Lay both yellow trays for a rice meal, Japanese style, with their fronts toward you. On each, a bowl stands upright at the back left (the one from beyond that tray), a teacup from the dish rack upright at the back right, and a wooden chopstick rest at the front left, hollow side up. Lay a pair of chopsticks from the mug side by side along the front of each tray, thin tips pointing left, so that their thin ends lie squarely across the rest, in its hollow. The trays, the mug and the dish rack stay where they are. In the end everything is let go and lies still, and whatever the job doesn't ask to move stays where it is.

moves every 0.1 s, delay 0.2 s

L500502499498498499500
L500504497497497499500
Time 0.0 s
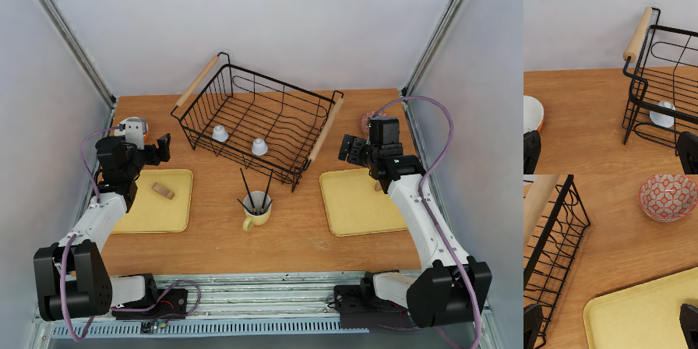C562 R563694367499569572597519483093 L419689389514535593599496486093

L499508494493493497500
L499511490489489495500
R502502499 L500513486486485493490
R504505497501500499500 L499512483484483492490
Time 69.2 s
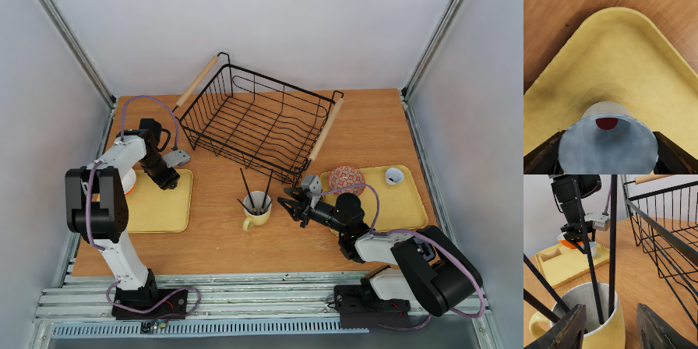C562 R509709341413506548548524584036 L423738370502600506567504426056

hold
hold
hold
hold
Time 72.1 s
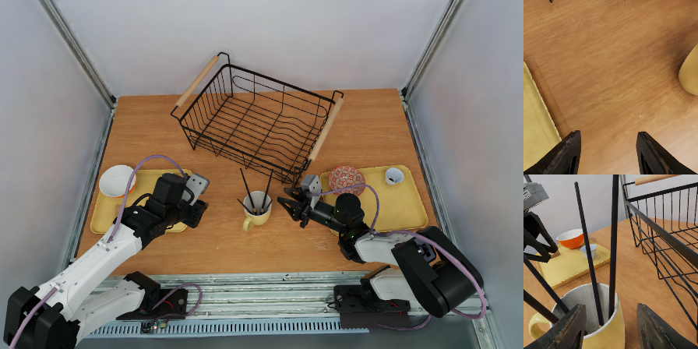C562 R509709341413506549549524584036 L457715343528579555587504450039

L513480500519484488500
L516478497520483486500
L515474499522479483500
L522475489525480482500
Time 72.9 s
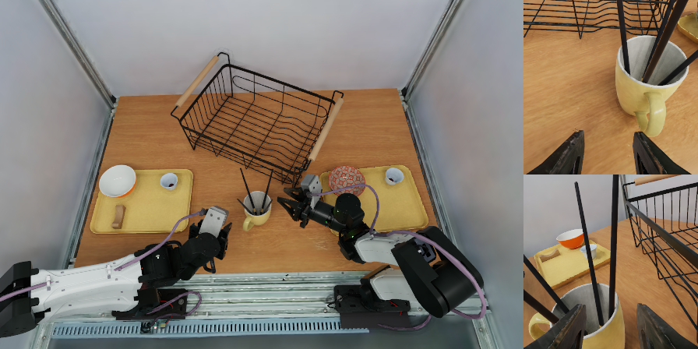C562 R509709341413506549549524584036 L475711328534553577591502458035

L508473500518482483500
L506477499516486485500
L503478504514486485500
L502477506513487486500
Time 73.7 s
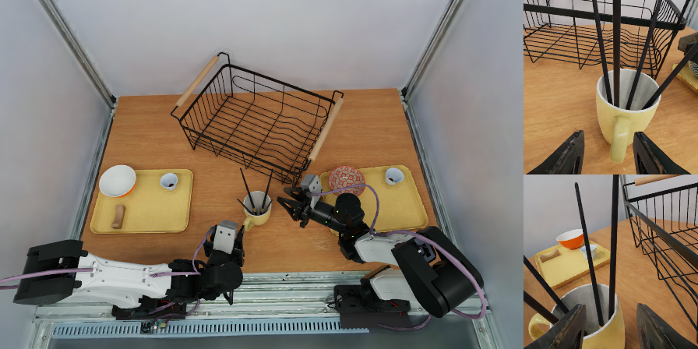C562 R509709341413506549549524584036 L481707326527531591596497473035

L501485508508491492500
L499486507507492494500
L496487507506493495500
L494486506505494496500
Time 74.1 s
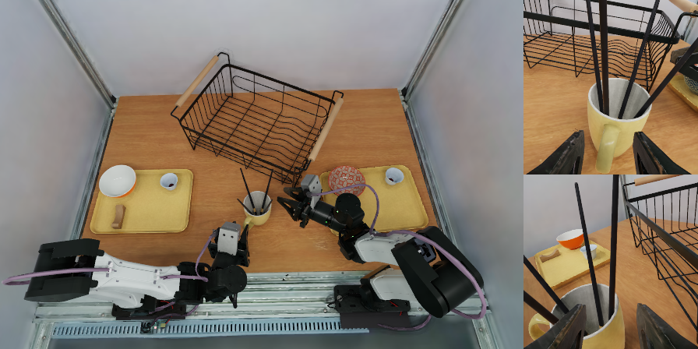C562 R509709341413506549549524584036 L484706326526525593597493475035

L493487506505494496500
L492489505504494497500
L492490505504494498500
L493492504503495498500
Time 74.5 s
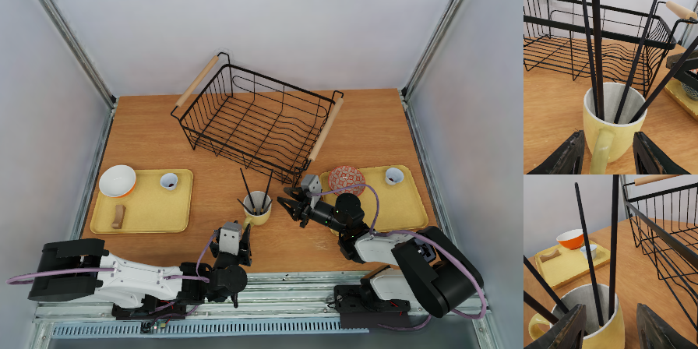C562 R509709341413506549549524584036 L485705326526522594597491475035

L495493503502496499500
L496495502501497499500
L498497501
hold
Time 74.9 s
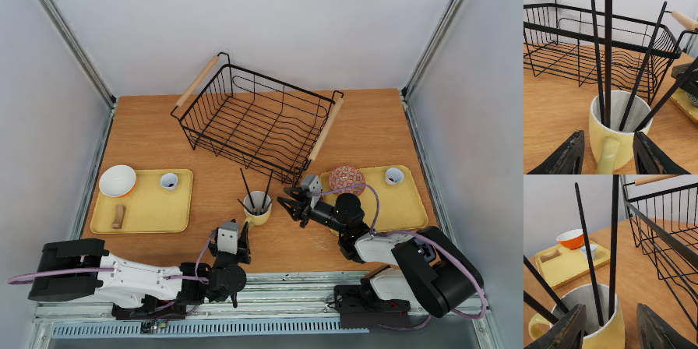C562 R509709341413506549549524584036 L483703327522519595597491479035

hold
hold
hold
L502499500
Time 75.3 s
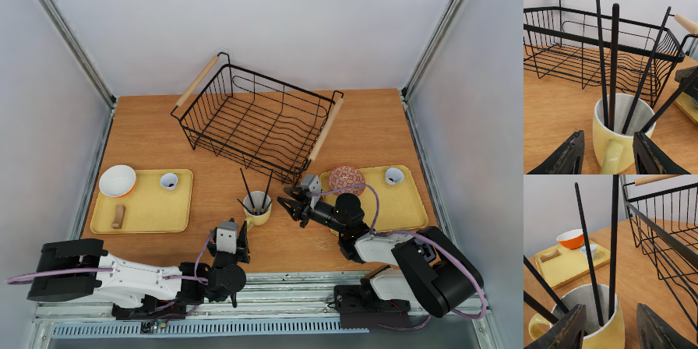C562 R509709341413506549549524584036 L482702327521519596598491480035

L502498500
L503498500
L503498500
L502499500
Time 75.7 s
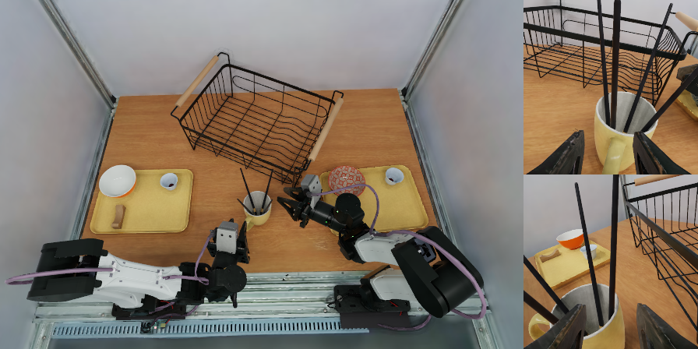C562 R509709341413506549549524584036 L482703327521519596598491480035

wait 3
R497501501 L502501503
R494502503 L503502506
R489503507500500501500 L506503513
R486503512 L509505516501502501500
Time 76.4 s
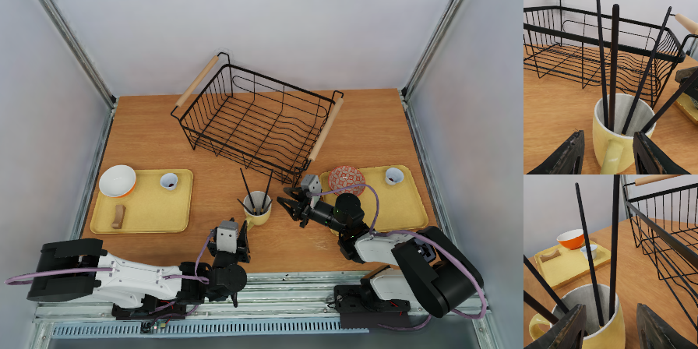C562 R509709341413506548548524584036 L482702328521519596598490481035

R490500511 L509505512501503501500
R490496511501502503500 L509504510501504501500
R492495509501503503500 L508503509501504501500
R491497509501502502500 L506505510501503501500
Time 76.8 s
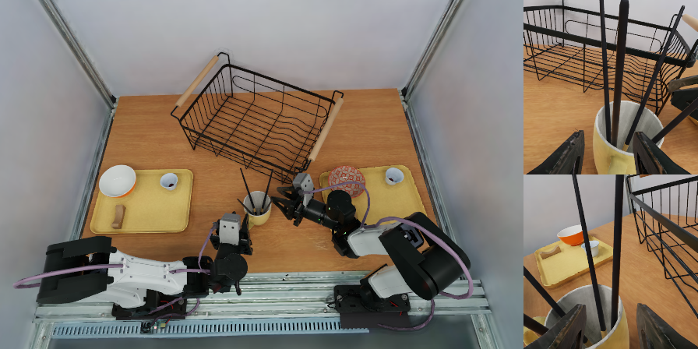C562 R505711343412508547547524585036 L483703332519519596598490482035

R494498507500502502500 L504506507500503502500
R496498508500502502500 L505505505500503501500
R495498507 L504504505500503501500
R494499507 L504505507
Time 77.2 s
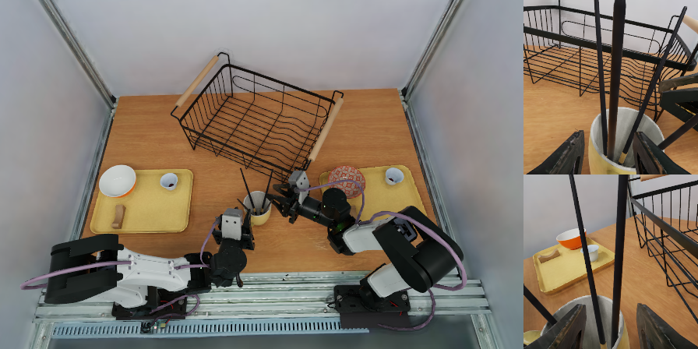C562 R502711344412507547547524585036 L484703336520519596598490482035

R495499506 L504505505
R496499506 L505504504
R496499506 L505503503
R497499504 L504502502
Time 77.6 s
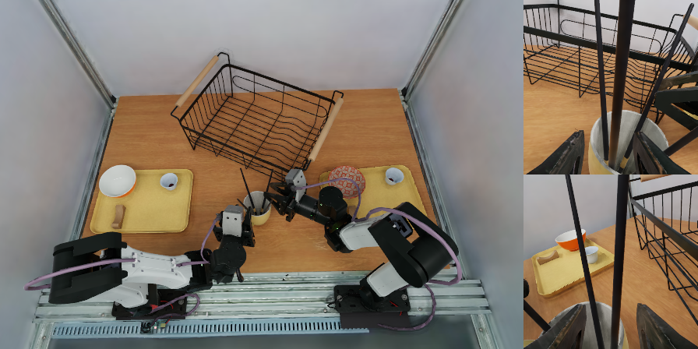C562 R500711346412507547547524585036 L485704338520519596598490481035

R499499503 L504501501
R501499503 L504501500
R501499503 L503501500
R501499502 L503501500
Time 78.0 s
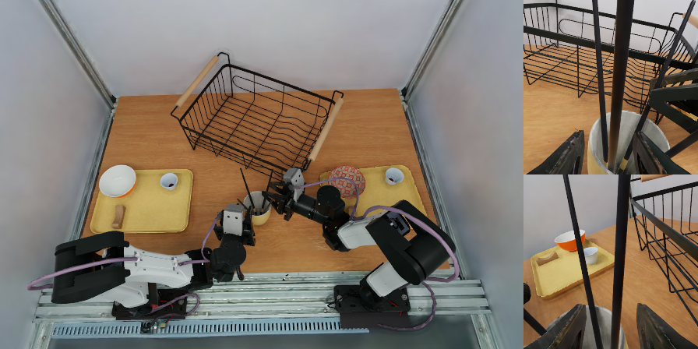C562 R499711346412507547548524585036 L485704339521520596598490481035

R501499502 L503501500
R501500502 L502501499
hold
hold
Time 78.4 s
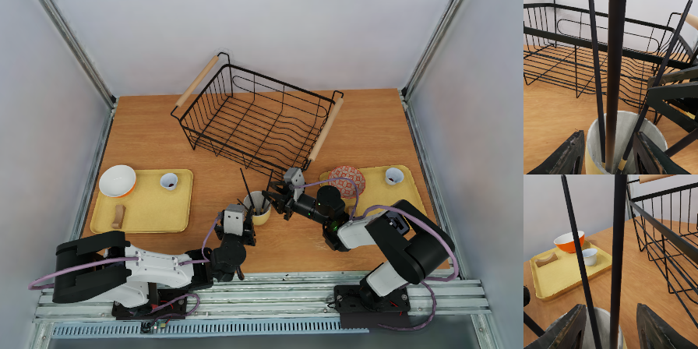C562 R499711347413506548548524584036 L486704339522519596597490480035

hold
hold
hold
hold
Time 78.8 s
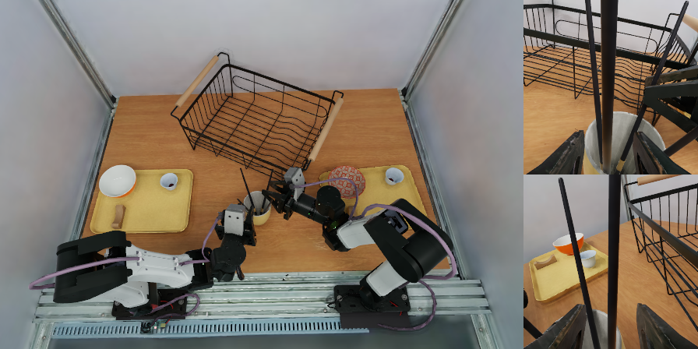C562 R499710347413505549548525584036 L486704339522519596597490479035

L499502500
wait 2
R500501500500500500464 L499502500500500501465
R500501500500500500464 L499502500500500501465
R500501500500500500482 L499502500500500501483
L499502500
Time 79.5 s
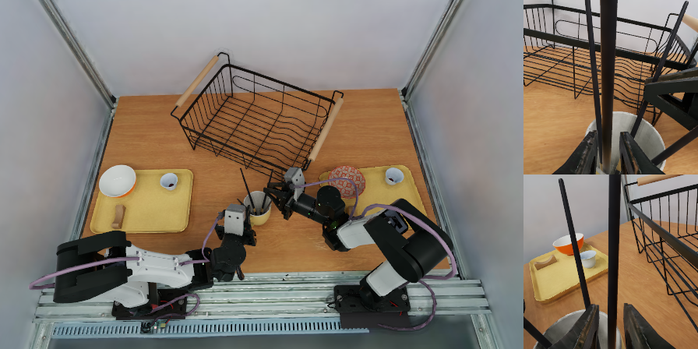C562 R499710347413505549548525584012 L486704339522519596597490479011

R500496500 L499495500
R501491500 L498489499
R502477501 L497473498
R503464503 L496456497
R504450505 L495440496
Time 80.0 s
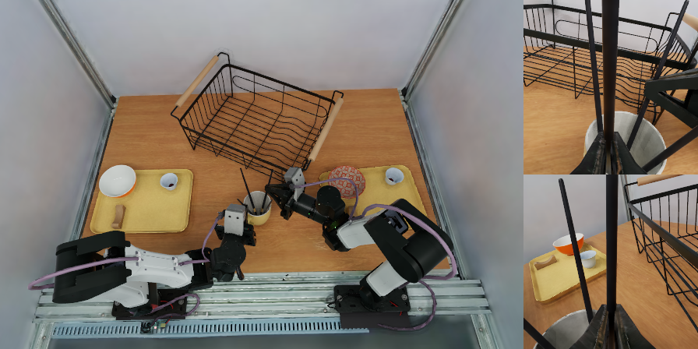C562 R499710347413505549548525584005 L486704339522519596597491479004

R505447506 L494434496499498500496
R508457505496499495496 L487443495496496501496
R510466504494498492496 L481454495492494501496
R516481501492496486496 L469473495488490499496
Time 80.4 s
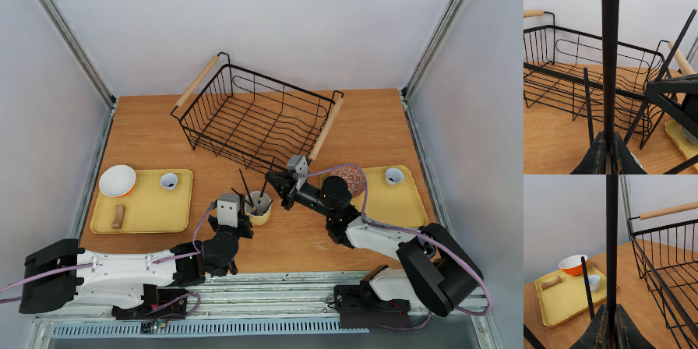C562 R499692348413498549548522585005 L485685338523517596597485479005

R522492499492494482496 L460485497484487496496
R530507495492492478496 L451499498482485494496
R534518490492490476496 L445507500481484492496
R535527485492487475496 L443513502481483490496
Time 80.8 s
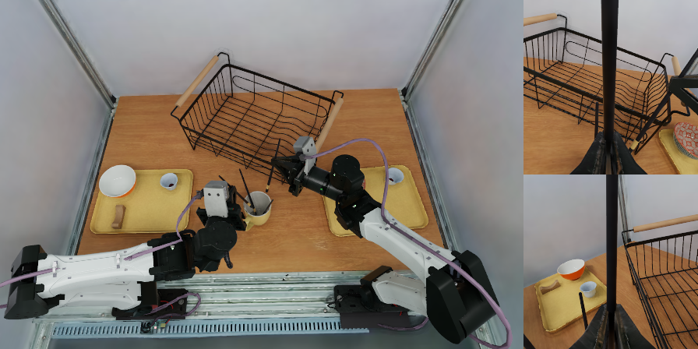C562 R505680351413506549550520585005 L479674337519526595597478487005

R534530481492486475496 L444516502480483488496
R534529479493485476496 L449517501480484487496
R533529477493484477496 L452518500480485486496
R533531477493484478496 L455518499480485485496
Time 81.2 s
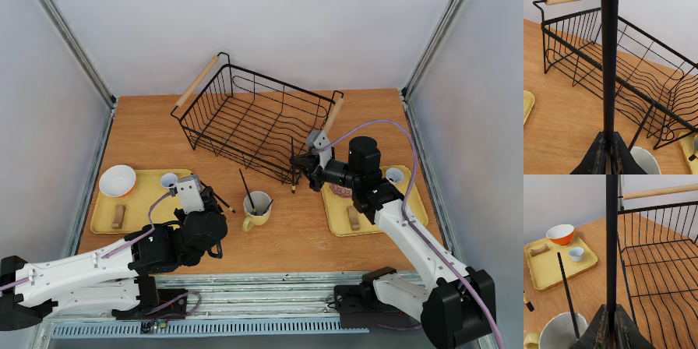C562 R517683352415528545550513586005 L462679339506541591595469507005

R533532476492484478496 L458518499481486485496
R533531475492484479496 L461520499481486485496
R532528474493484480496 L463521499481487485496
R532527475493484481496 L465524498480488486496
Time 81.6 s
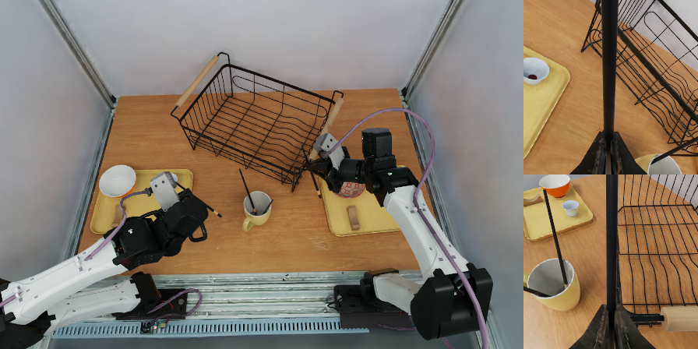C562 R529691351421548537544505589005 L446686341498556583586459530005

R533526475494485481496 L467527497480489486496
R534526477494486480496 L470530496479490486496
R535525477494486479496 L472532496479491486496
R535525478494487479496 L475532496479492486496
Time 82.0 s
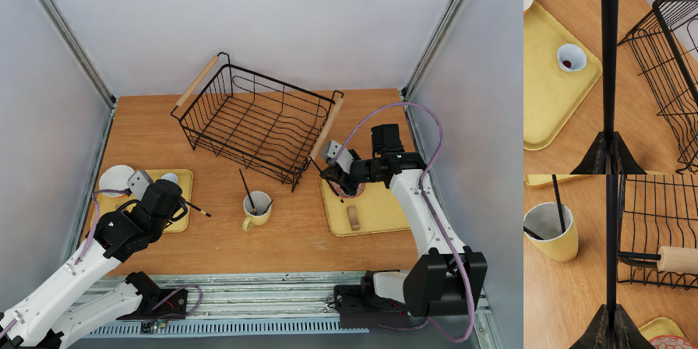C562 R540698349428565526535501594005 L432693342493570571572454552005

R535525479494487479496 L477531497479493486496
R536525479494488480496 L479532497479494486496
R536525480493488480496 L479532498479494486496
R536525481493489480496 L480530498480493485496
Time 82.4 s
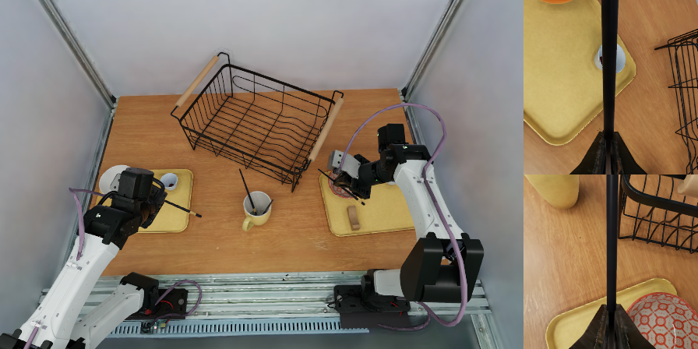C562 R551705347441579518525497597005 L420703342494582556555456571005

R535525482493489479496 L481528499481493485496
R535525482493489479496 L482525500482493485496
R535526481493489479496 L481520502484492485496
R535530480492490480496 L481516504485492485496
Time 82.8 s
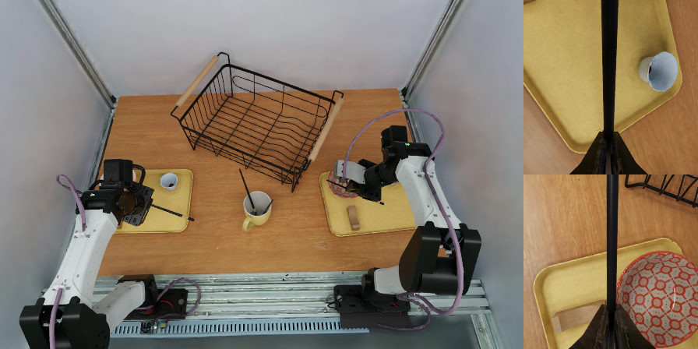C562 R561712346458590512515493599005 L410717341499594535539468586005

R535533478491490480496 L480516505485491485496
R533535480491490480496 L481517505485491485496
R533535482492490479496 L481518504484490485496
R528534484493491481496 L483516504485490486496
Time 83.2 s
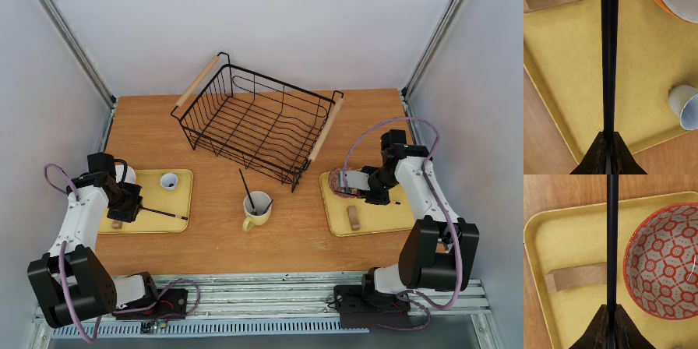C562 R571719345476597507505494600005 L402727341509598518523480595005

R523530485493492483496 L486514502486491487496
R518524487494493486496 L491509500489493489496
R512520489494494490496 L495506499491495490496
R507517488494494493496 L497503499493496492496
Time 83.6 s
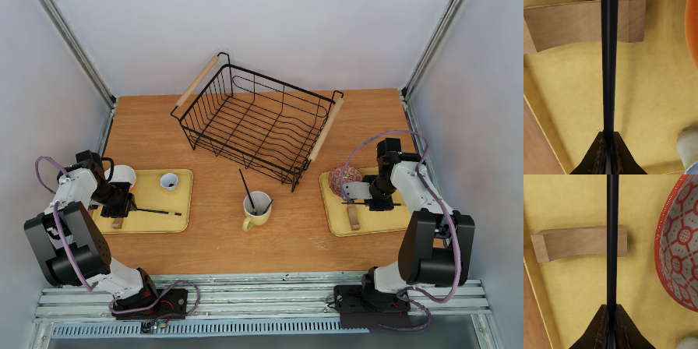C562 R579728343494600503498497600005 L395735342520598505510492599005

R504515487494495495496 L499502499494496493496
R502513486494496496496 L500501498494497494496
R500510486494497498496 L501498497495497495496
R499510486494497499496 L502498497496498495496
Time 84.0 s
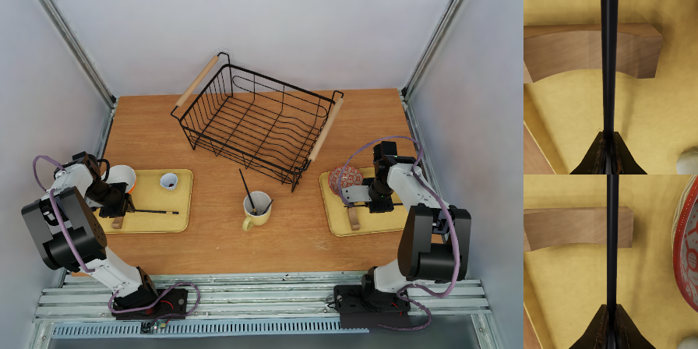C562 R581732344502600503495497600005 L393740342525597501506498600005

R499510485493497500496 L502498497497498496496
R498511484493497500496 L503499497497498496496
R498510483493497500496 L503499498498499496496
R498509483493498500496 L503499498498499497496
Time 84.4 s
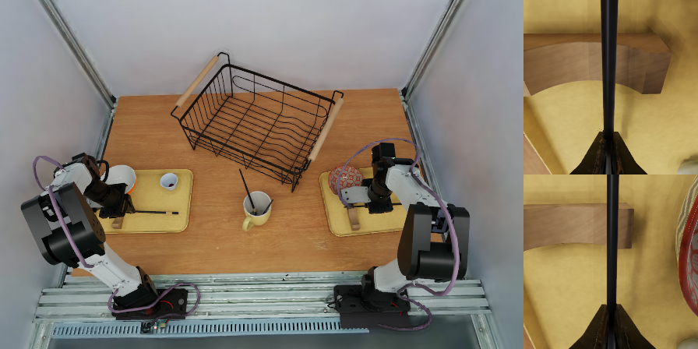C562 R582733344503600504495496600005 L392741342527596499504500600005

R498507484493498500496 L503498499499499497496
R498506484493498501496 L503497499499499497496
R497506483493498501496 L503497498499499497496
R497505483493498501496 L503497498498499497496
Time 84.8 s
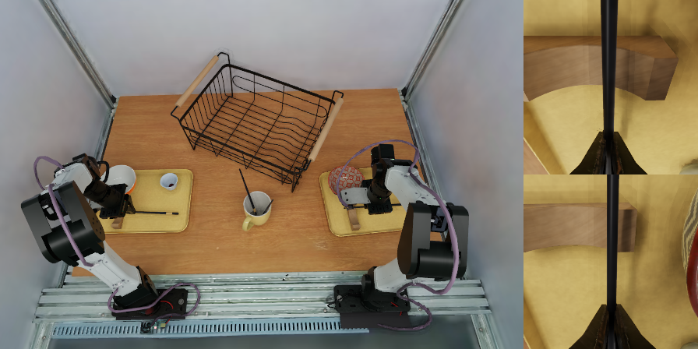C562 R582734345504600504494496600005 L392742342527596498504501600005

R497505483492498501496 L503496498498499497496
R497504485493498501496 L503496498498499498496
R498503488494498501496 L503495498
R498501490496498501496 L502496498
